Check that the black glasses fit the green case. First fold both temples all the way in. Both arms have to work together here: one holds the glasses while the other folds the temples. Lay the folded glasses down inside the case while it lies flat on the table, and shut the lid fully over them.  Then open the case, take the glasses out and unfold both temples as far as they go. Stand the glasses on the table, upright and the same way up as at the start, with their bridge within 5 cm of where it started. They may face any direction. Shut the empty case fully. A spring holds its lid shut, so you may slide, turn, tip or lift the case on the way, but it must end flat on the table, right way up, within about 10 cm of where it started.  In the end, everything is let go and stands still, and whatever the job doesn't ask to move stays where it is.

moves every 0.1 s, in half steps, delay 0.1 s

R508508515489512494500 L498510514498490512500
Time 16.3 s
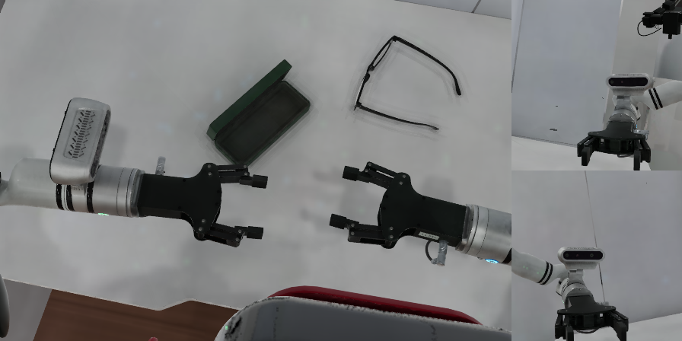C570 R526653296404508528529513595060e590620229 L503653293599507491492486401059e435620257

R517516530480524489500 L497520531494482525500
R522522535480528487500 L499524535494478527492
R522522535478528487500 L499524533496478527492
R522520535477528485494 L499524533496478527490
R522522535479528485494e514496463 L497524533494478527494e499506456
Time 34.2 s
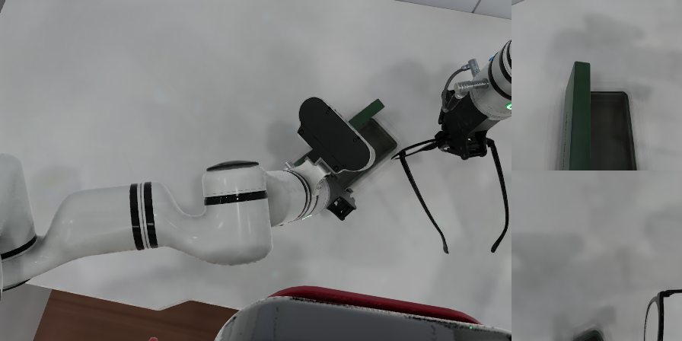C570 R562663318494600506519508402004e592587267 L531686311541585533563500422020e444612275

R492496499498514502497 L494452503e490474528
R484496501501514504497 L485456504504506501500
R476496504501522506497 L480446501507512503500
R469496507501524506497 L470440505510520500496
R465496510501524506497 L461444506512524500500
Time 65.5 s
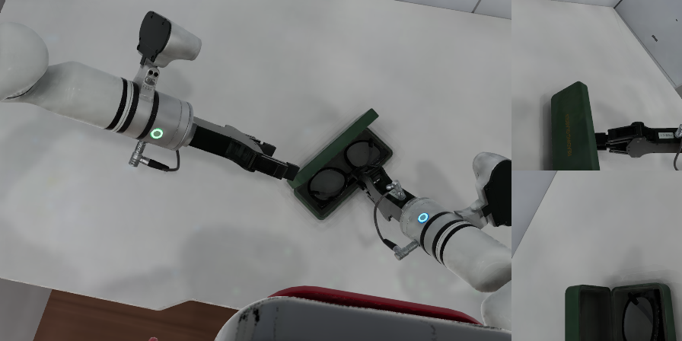C570 R539692317464569563546572448014e596619221 L509661310580560495542438433058e414598272

R490508512
R489508510
R489506510
R489506510
R489506510
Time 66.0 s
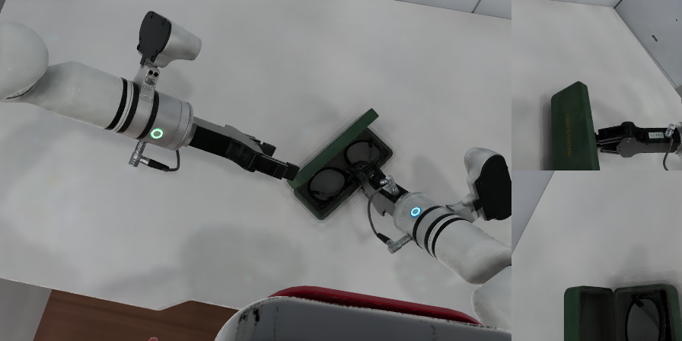C570 R538694319464569563546572448014e595619224 L509661310580560495542438433058e414598272

R491504508
R493500505
R494498503
R496498501
hold
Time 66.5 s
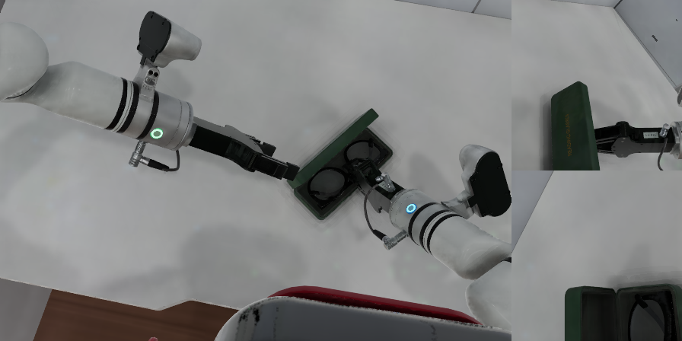C570 R537695320464569563546572448014e594619226 L509661310580560495542438433058e414598272

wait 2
R494496503502498502495
R493492505503496504495
R495492507503496504488
R499492508504496501491
R501496504
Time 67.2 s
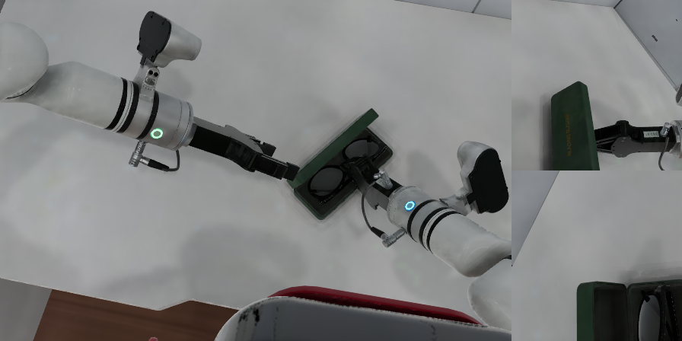C570 R535693321460566564545574450005e595618227 L509661310580560495542438433058e414598272

hold
R505492495495500497500
R509482491493500493497
R511474490490500489496
R514474486486500486496
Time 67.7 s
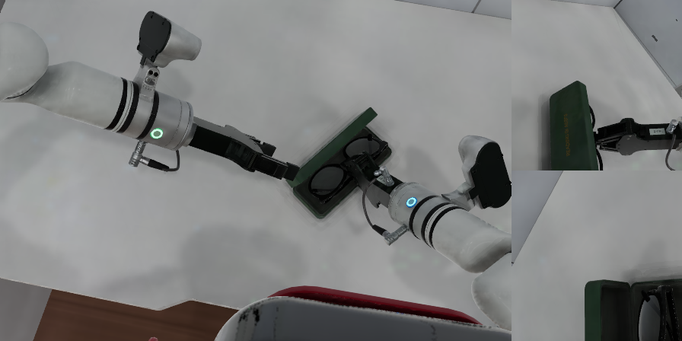C570 R535690320462569561547572449004e596617229 L509661310580560495542438433058e414598272

R516464485485500484497
R516454483483500482496
R520444483481500481497
R520436483480498479497
R517450489485500484496e493480548
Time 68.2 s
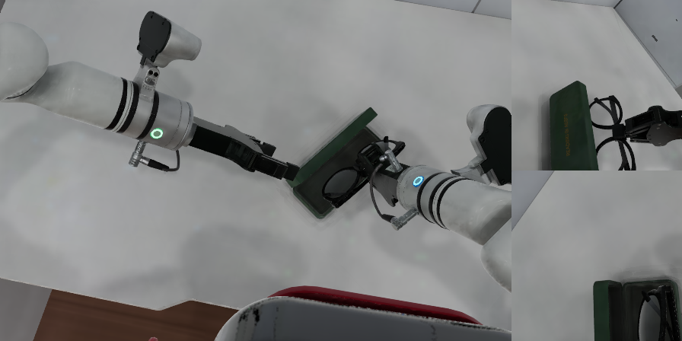C570 R539679316473583549556555438004e598614237 L509661310580560495542438433058e414598272

R511468494491500491496e488490528
R503480491491504495496 L503486508509512503500
R497480496492506499496 L504474515519522505500
R498482500490510502497 L506466523523526506500
R500484500488514502496 L503470522524528508500
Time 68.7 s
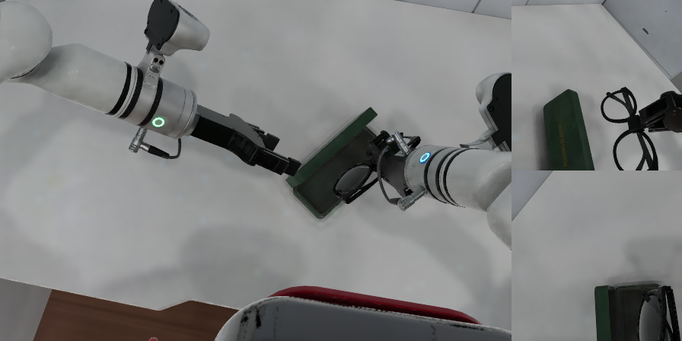C570 R541671315479588542556546431004e596610246 L509658312578562492536445425058e416595276

R496486501488516502497 L503468522524528508500
R494486503486518504496 L505466521524526508500
R495486505485520506497 L503468522524526508500
R495486507485524508496 L503468522523528506500
R491488508483528511497 L503468522523528506500
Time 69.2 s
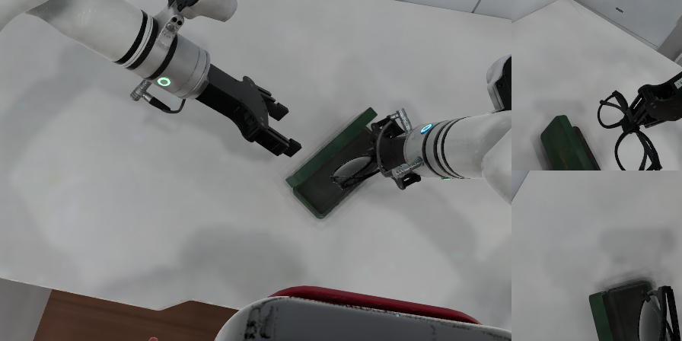C570 R540668316482592534541539417004e591607253 L510650317571570487518465408058e421587285

R489490508483530511497 L505468521524526508500
R487490510484530513497 L505468521524526508500
R487490510484530513497 L503468522526526508500
R491492509485528510497 L503468522524526508500
R491494508487524510497 L503468522523528506500
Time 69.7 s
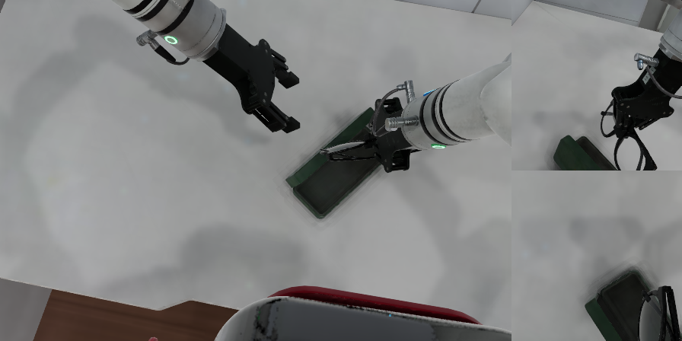C570 R538665319480594526512529405004e585604258 L511642322562577487496486401058e427579291

R491496506487522510497 L506466523523528506500
R491496506487522510497e497482517 L505466521524526508500
R491494506487522510497e499480516 L507468521524526508500
R498492512489522508497 L509474521524526508500
R498492512489522508497 L515484516519520507500
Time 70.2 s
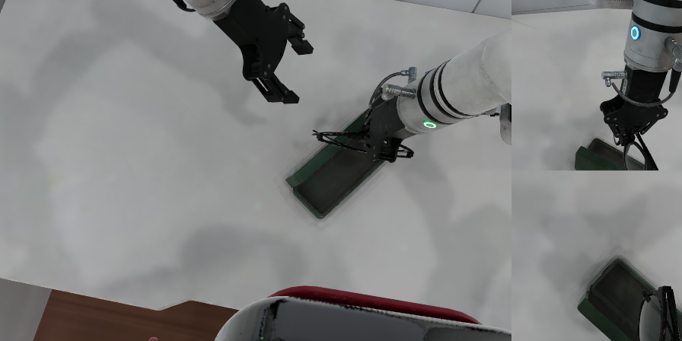C570 R536664321476595520489518402004e583601262 L513635327554583489471506404058e434571296

R494494511489522508497 L520490511515516504500
R493494509489524510497 L525502506511512502500
R491494508489522510497 L531510501507508503500
R493494507489520508497 L534518499
R491494508491518508497 L534520497
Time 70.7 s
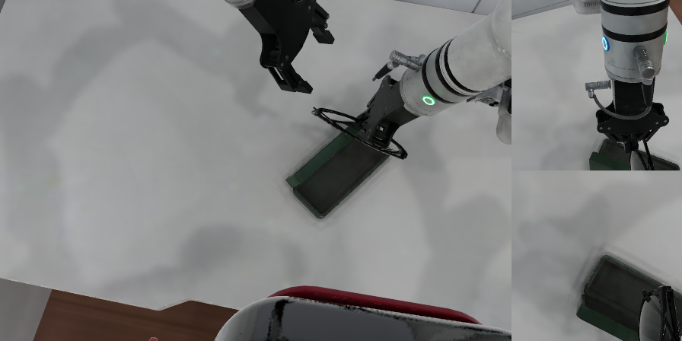C570 R535662323473595516467506406004e580598265 L518634330550586492460515409058e441569298

R493496505493514507497 L530520495
R496498503496506503497 L518510497
R496498503496506503497 L516508499
R496498503496508503497e507492503 L516510499
R498500502496508503497e509492503 L516510497
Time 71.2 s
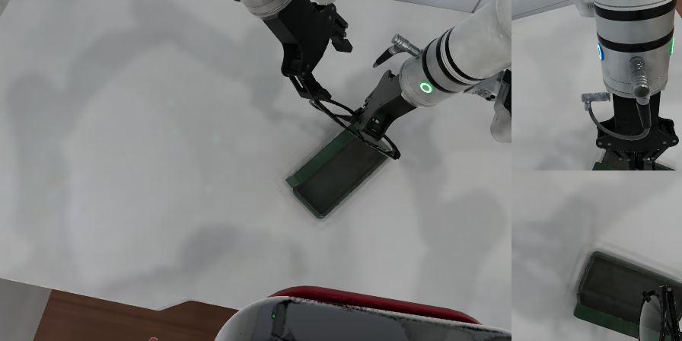C570 R534661325470594514458500409004e579596267 L524638329550586492460515410058e445570298

R503498504498506502497 L514508498
R503498504498506502497 L514508500
R500498502498506502497 L514508500
R501498504496506503497 L512508498
L510506498
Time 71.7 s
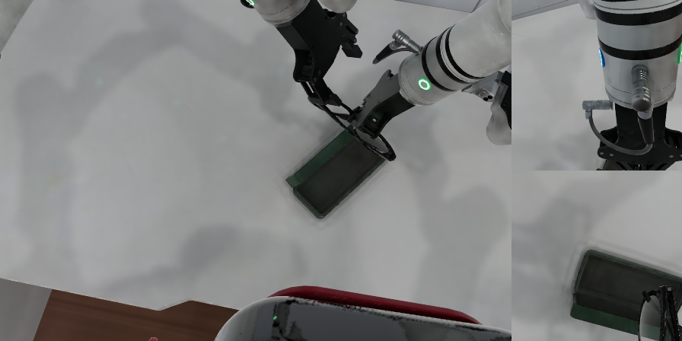C570 R533661325468594513453496412004e580595267 L527640329550586492460515410058e448571298

R503498504 L506502499
hold
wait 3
L513518508
L527536514500498502500
L530544511
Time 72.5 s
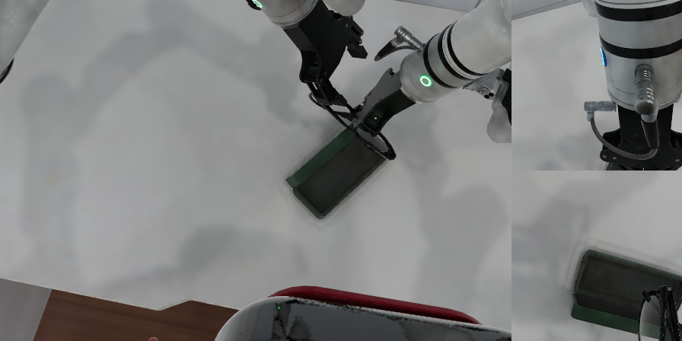C570 R533661325468594513452496412004e580595268 L529643330550586492460515409058e450572298

L530540509
L515536506
L506530501
L497526505
L493522505
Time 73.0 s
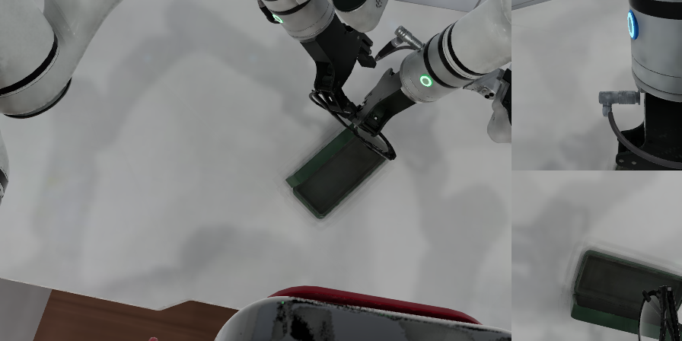C570 R533661325468594513452496412004e580595268 L533652332549587492460515409058e458576297

L491516495
L488514488
L481514483501498508500
L479514481504496515500
L475506482509498517500
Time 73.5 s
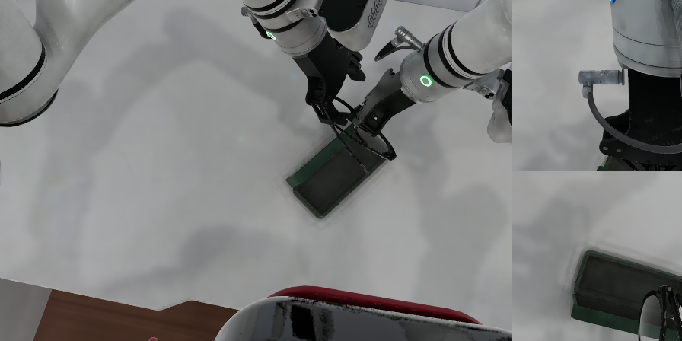C570 R533661325468594513452496412004e580595268 L530656329546588493461513409058e455578297

L470500487508498515500
L477498496506500509500
L478496500505500505500
L475496498503498508500
L476496502503498508500
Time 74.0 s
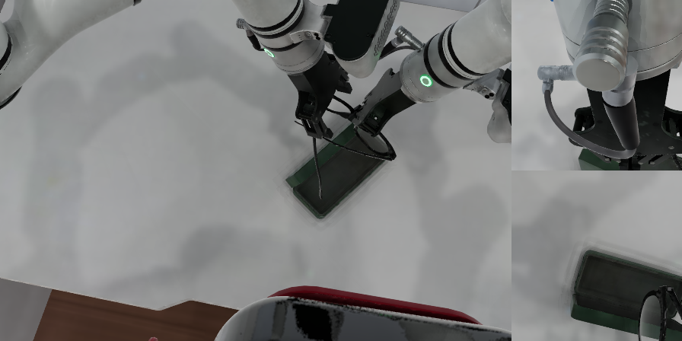C570 R533661325468594513452496412004e580595268 L525656326537593498461514409058e450576298

L484496503
L488496502
L486496500501500504500
L484496501
L484496501503500504500
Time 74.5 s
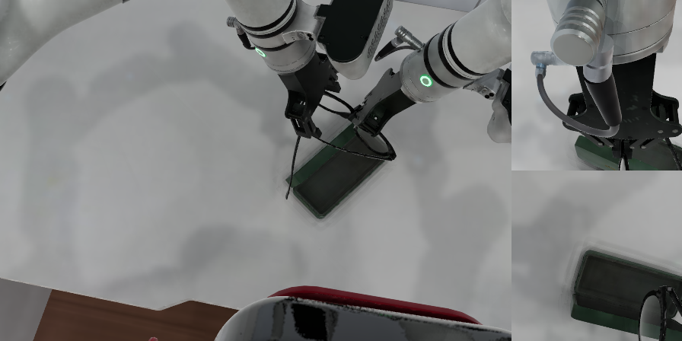C570 R533661325468594513452496412004e580595268 L522655326534594499460514409058e449574298

L484496501503498506500
L488498502
L492500503
L494500503
L494500503
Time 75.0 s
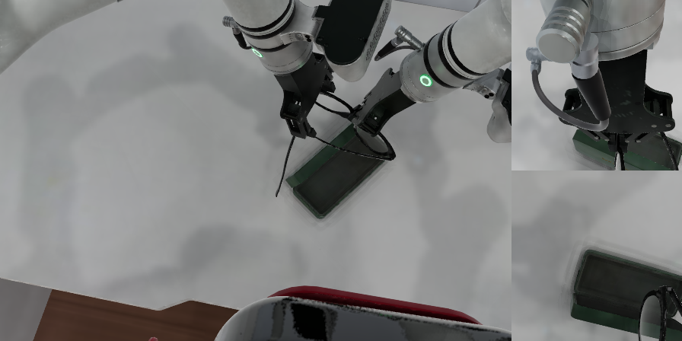C570 R533661325468594513452496412004e580595268 L520654325532595501461514409058e447573298

L494500503
L494500503
L496502501
L496502501
L496502501
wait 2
L511482494500502498500
L526462486499502494500
L536470482501494482485
L535488478503486471485
L520508485503482469473
L521510491505480469481
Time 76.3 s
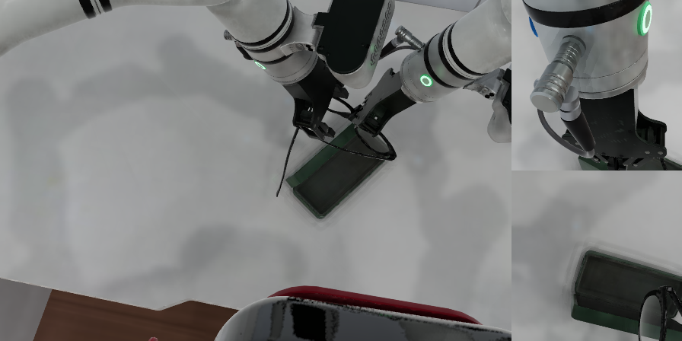C570 R533661325468594513452496412004e580595268 L525650322543590505468520407041e441575296

L520512489505480467473
L520510487503482467482
L513518490502484473480
L515520492503488479488
L511528492500494488500
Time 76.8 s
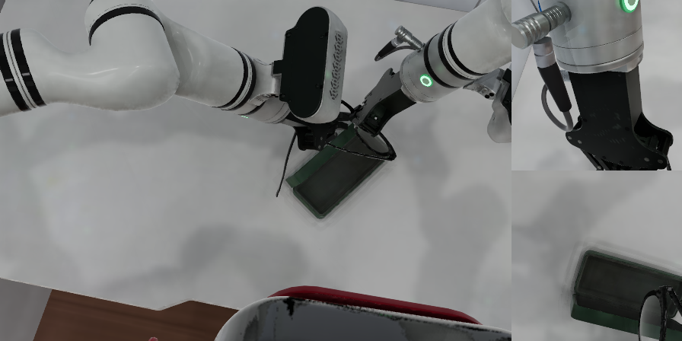C570 R533661325468594513452496412004e580595268 L528655321562577518490530405002e427587288

L508532497499498494500e501538480
L505528479e499536478
L505522457
L508520446
L510520446
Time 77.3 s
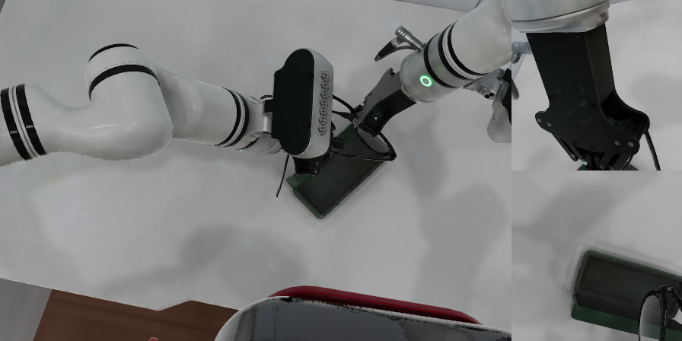C570 R533661325468594513452496412004e580595268 L527663316564575519493530405000e425595282

L518520448
L523518456
L523512466
L522508474
L523506478
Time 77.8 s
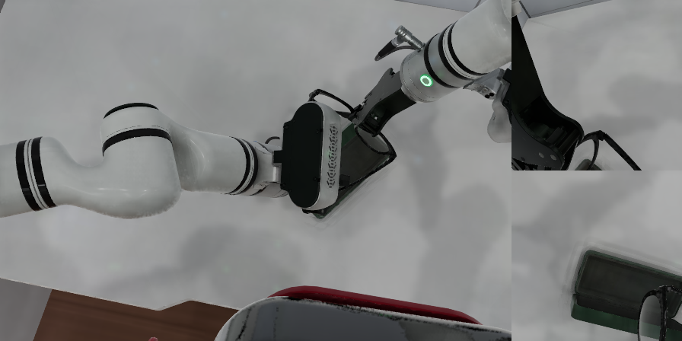C570 R533661325468594513452496412004e580595268 L530668306563575519493531405000e425602277

L521506478
L518502483
L516500485
L516500487
L516502485
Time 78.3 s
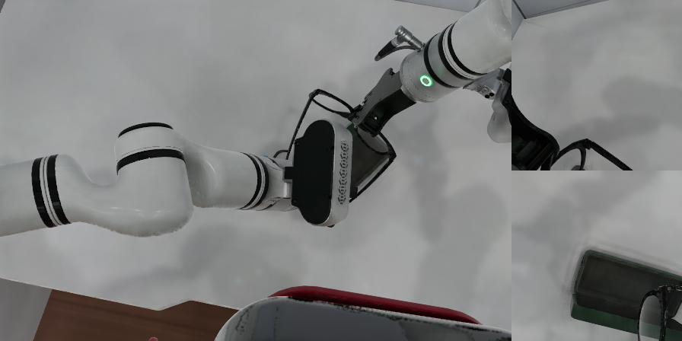C570 R533661325468594513452496412004e580595268 L533670303564575519493531405000e428606275

L516502487
L516502487
L513498490
L509496492
L508496497
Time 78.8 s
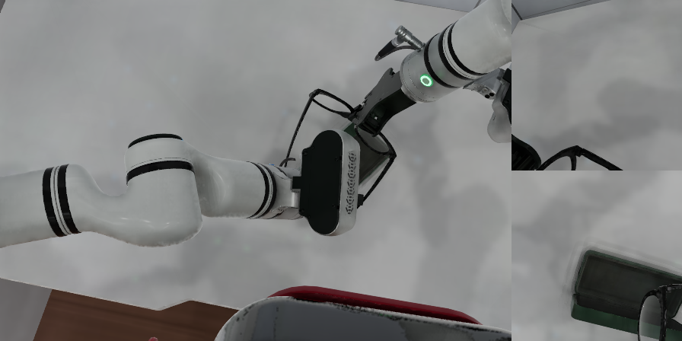C570 R533661325468594513452496412004e580595268 L534672301564575519493531405000e429607274

L507496495
L507494495e501508492
L508496497
L504498497
hold
hold
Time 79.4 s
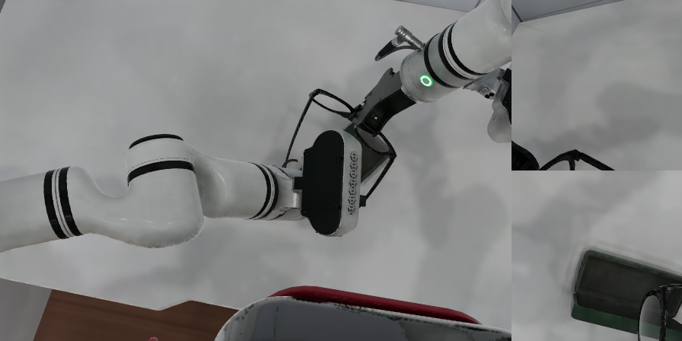C570 R533661325468594513452496412004e580594268 L535671300564574519493530405000e429608273

hold
R504500499502492498496 L495470497500500498514
R510500500501484496496 L491442491500500498505
R512500500501486494496 L489444494
R514500502501484494497 L466460501
R514502500501480494497 L444466505500502502507
R514500502501486496496 L443474509501500504508
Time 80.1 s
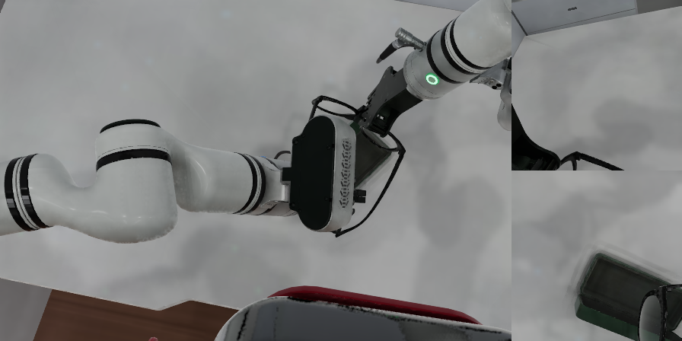C570 R536661325470595510465499406004e579592269 L531659298566573518493529405002e424604275

R512498502501484496496 L443474509500498502513e453476485
R516500501501482494497 L438470508500500500509e446472476
R512500502501484496497 L440478507498498502505
R514500500503482495497 L453484508498494502505
R518500501503478493497 L463488508498490502500
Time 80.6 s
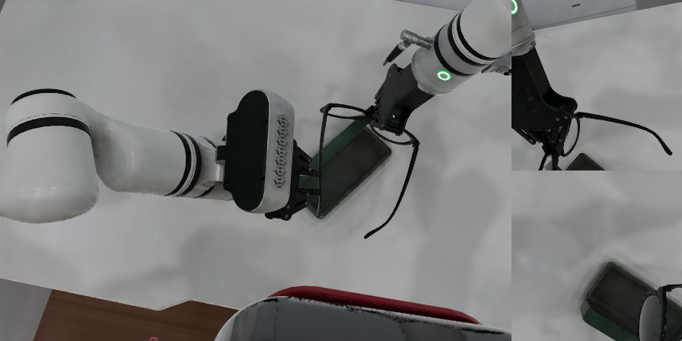C570 R539662325473596507481501402004e578589271 L517652300565574518493529405015e413597272

R520500501503474491496 L481504509492482501505
R519500503503476491497 L495520509490476504500
R519500503501476494497 L513530508488470504500
R521500503501476494497 L525536506488468502500
R519498503503476493497 L531534505488472502500
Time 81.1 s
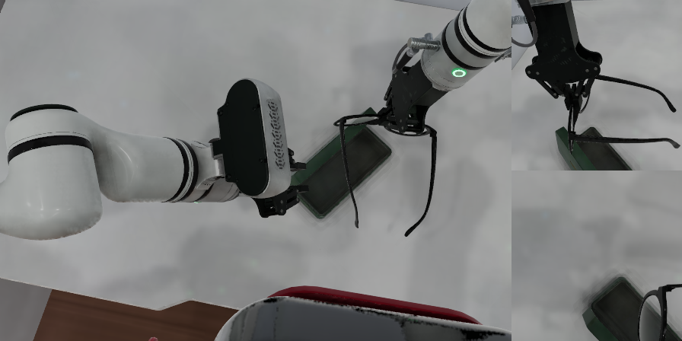C570 R544662325478597503505504400004e577585273 L515656303558577525514521403020e416601270

R517498503505474493497 L531534503488472502500
R519500503503476491497 L531534505488472502500e569552487
R521500503503476491497 L531534503488472502500
R519498503503474493497 L531532503488470502500
R521500503503476493497 L531534503488470502500
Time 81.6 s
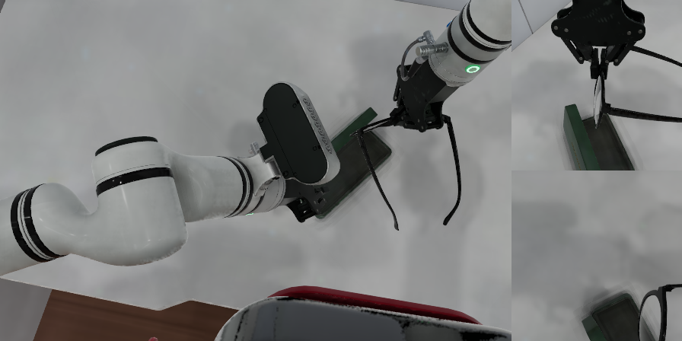C570 R548662326484599501529505405004e575581274 L521665305548582531541510409020e432613267

R519500503503476491497 L531534503486470502500
R519500503503476491497 L531534501486472502500
R519500505503476493497 L533532503488472502500e553500516
R521502503503474493497 L531532503488472502500e550492522
R521500503503476491497 L519516505496486503500
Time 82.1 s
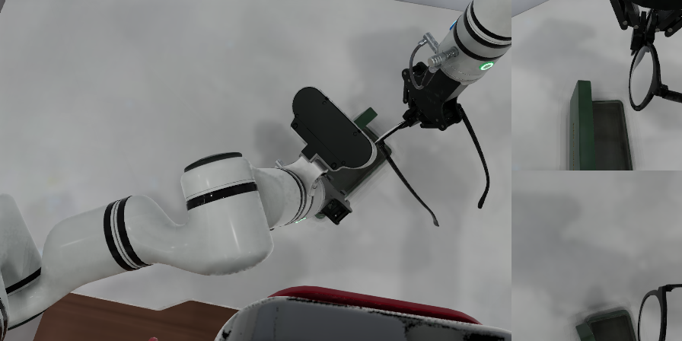C570 R553663326490599500552505414004e573579275 L528675306537587533566500424020e446617267

R521500503503476491497 L510502500
R521500503503474493497 Le492482528
R521500503503474493497 Le488474536
R525502502505472491496 L497498507
R527502502504468489497
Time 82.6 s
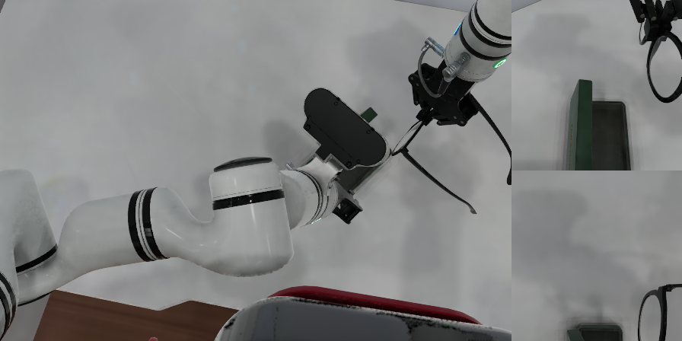C570 R557663327496600501571504430004e574579275 L530676306536587533568500427020e449614272

R528506500502466489497 Le491476530
R527506502502466489497 Le490470536
R524508500502468489497 L499498506
R522510500503470491497 L498500500
R520514501503474493497
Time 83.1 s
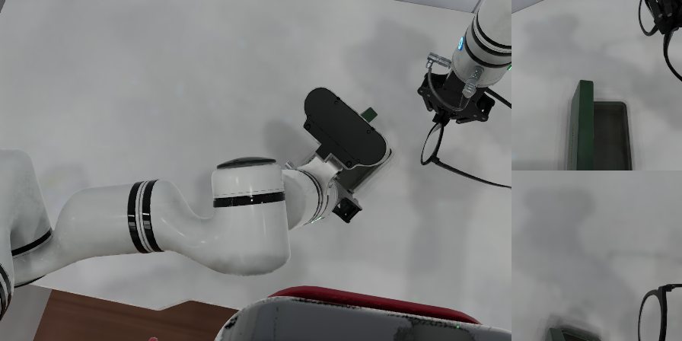C570 R563665327504600504590498456004e577581274 L530676306535587534568501427020e448612276

R519516503503476493497 Le494476525
R514518502503478493497 Le494476527
R511520502503480493497 L499498504
R508524499501482494497
R504526499501484496497
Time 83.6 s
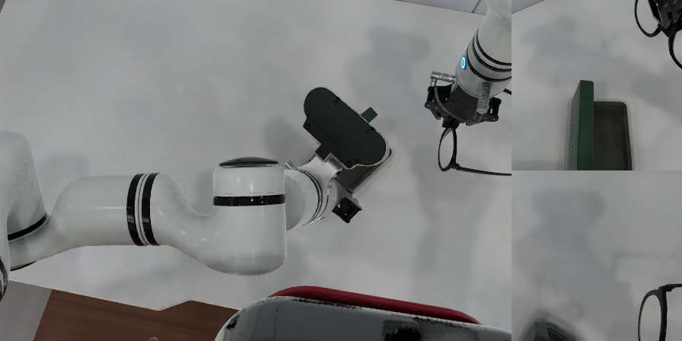C570 R567669328509599508597493476004e579585272 L530676306535587534568501427020e447609278

R500536500501484496497
R500542498501484496497 Le497484517
R497536496502486498497 Le497484517
R500530498502490498497
R498526500502490498497
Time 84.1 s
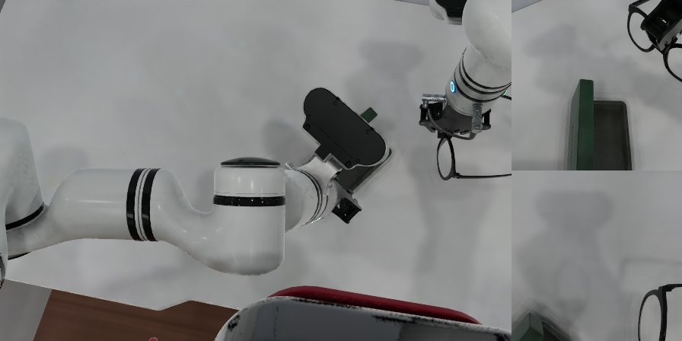C570 R568677328511599511599490489004e579589271 L529676306535587533568500427020e447607280

R498524498500492498497
R500520498500494498497
R500516498500494498497
R500514498500494498497
R502514498 Le498488511
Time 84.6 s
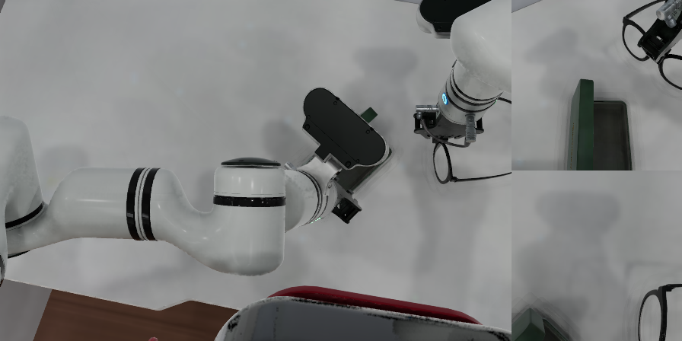C570 R567682328512598512599488495004e578591270 L529676306535587533568500427020e447607281

R500516498500496498497 Le498488512
R500512498
R498506498
hold
hold
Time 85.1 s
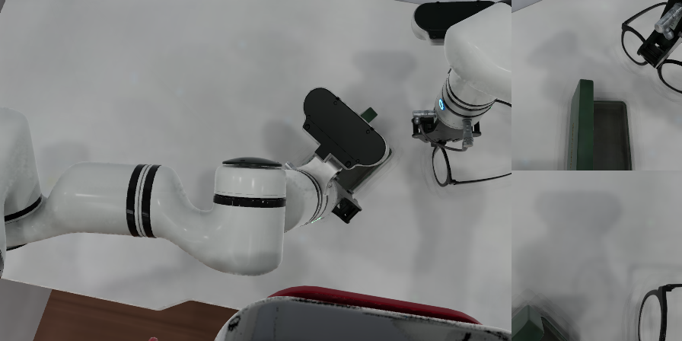C570 R567684328513598512599487497004e577592270 L529676306535587533568500427020e447606282

hold
hold
hold
hold
R500522500
R498544500498498500497
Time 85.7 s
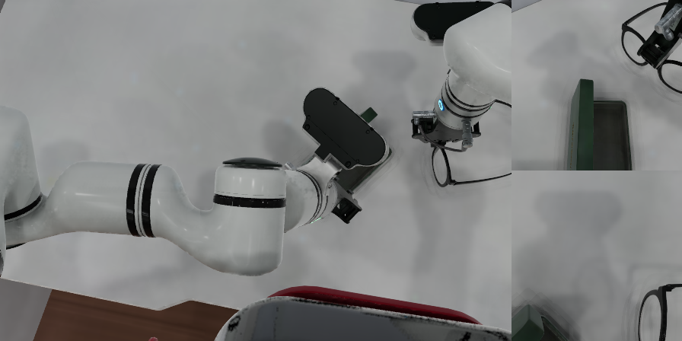C570 R567685328513598513599487497004e576592270 L529676306535587533568500427020e447605282

R496536499
R490516502
R494508501
R498510498
R498506500
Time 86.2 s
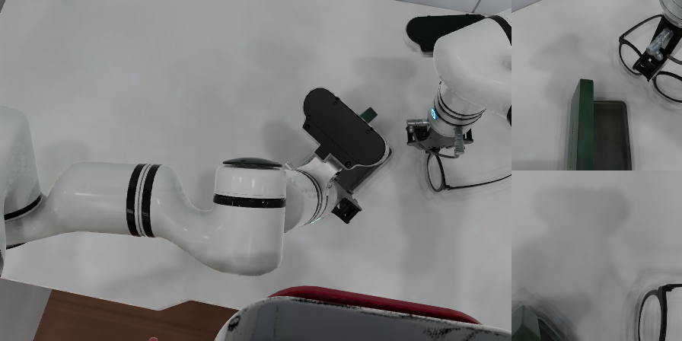C570 R567691328513598512599487499004e571593270 L529676306535587533568500427020e447606282

hold
R496500501500500502515 L500530500
R498500498500500502515 L500560500
R500500498500502500512 L500554498
R504500501508502501500 L506542497
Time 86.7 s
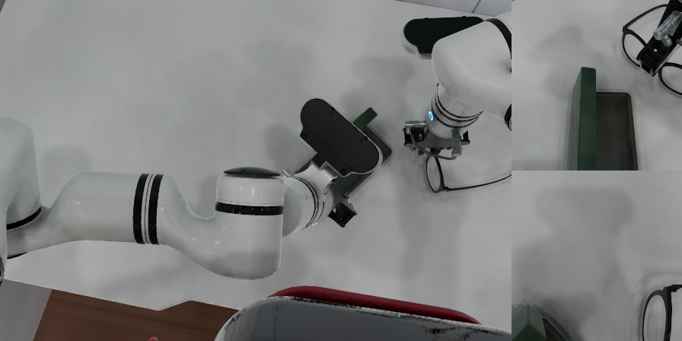C570 R566692328512599512599488499017e572594269 L529683306535588533568501427020e447607280

R503500504515498504500 L504540497
R508502497513498504500 L501540496e504504497
R512502496510500500500 L504532497e504498501
R504502499508500501500 L504518501
R504502499512498502500 L502516500
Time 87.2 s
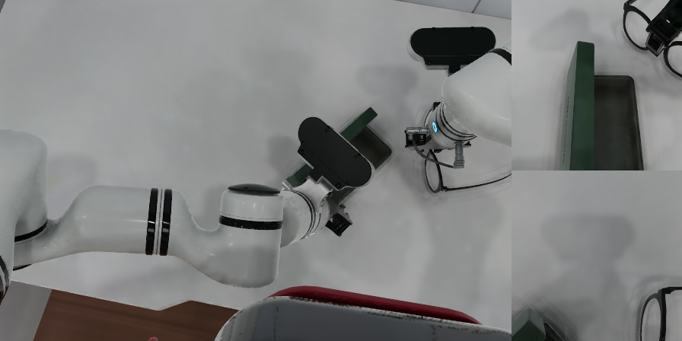C570 R566692328510597522599490498018e582599264 L529693306535588533568500427020e448609278

R504500501517498503500e546514472 L502516500
R506502499515500504500e542512473 L502516498
R506500501512500502500 L502510498e506492509
R502500502515498504500 L502510498e504490512
R500500502519498505500 L501510504
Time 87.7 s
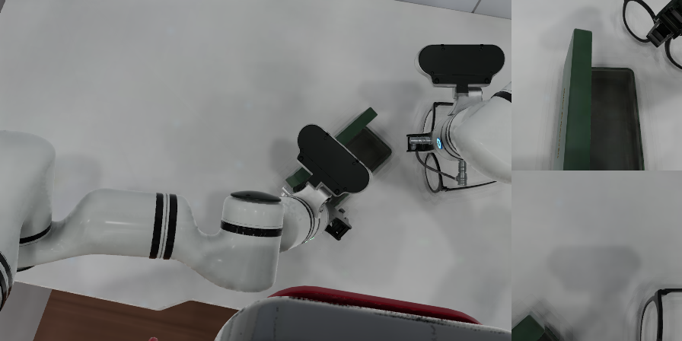C570 R566692329507594534600493498018e590603258 L530696306535587533568500427020e449609278

R504500499521498505500 L498512502
R504500499523496504500 L502506500500500500480
R504502501527498506500 L504502497500500498480
R504502499517500503500 L502500498500500498490e504490510
R501502496 Le504490512
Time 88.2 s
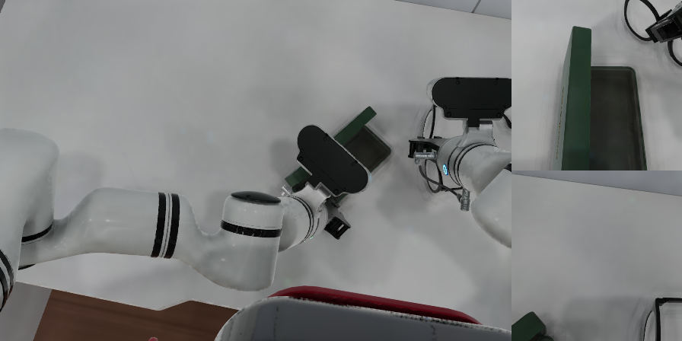C570 R567692330503585553600497499018e597608247 L530698306536587534568500427002e449609279

R496498499
R496498499
R496498499
R496498499
hold
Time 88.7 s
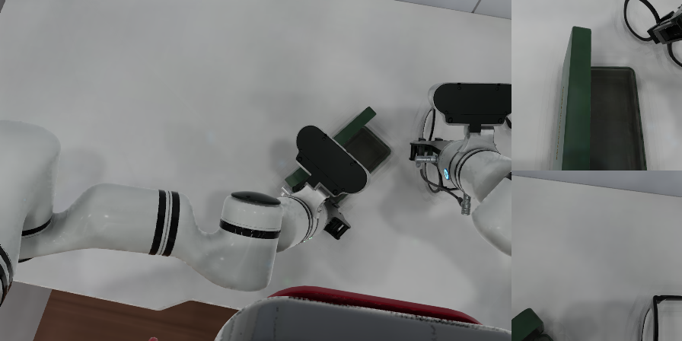C570 R567692330503584553600497500018e597609245 L530698306536587533568500427002e449608280

hold
hold
hold
R502502500502500502490 L498488502
R502502500502500502490 L494474503
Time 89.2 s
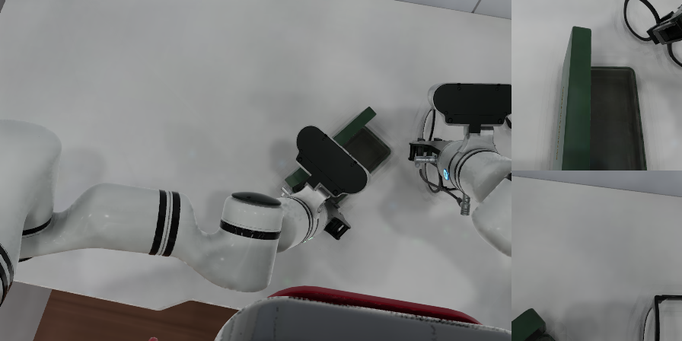C570 R567691330502584554600498500017e597609245 L530698306536587533568500427002e449607280

R502502500500500500485 L472478525
R500498502500500500491 L448490543
L455498536
L456496531500496502499
Re507490507 L453494534
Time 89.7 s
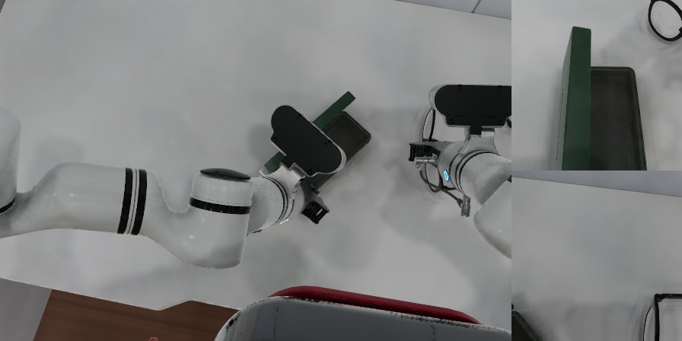C570 R567692330502584554600498500004e598609245 L522695311535588533569500427002e442604283

Re509488509 L450496540
L448496541e457490495
L445496539502498498499e452488491
L447498535
R498490500 L447498537
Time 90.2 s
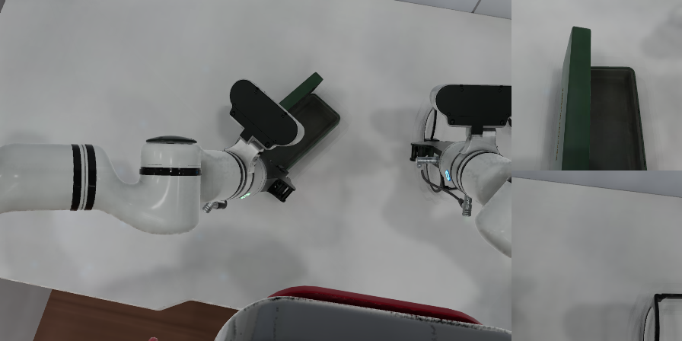C570 R567692330502584554600498499004e599608246 L509694319535588533570499428002e432599283

R500478500 L446496541500498500499
R502478500 L447496539
R501478504 L475500522e485500492
R495474509500498500496 L497506509e496512490
R477480532502494500496e492478536 L502512498
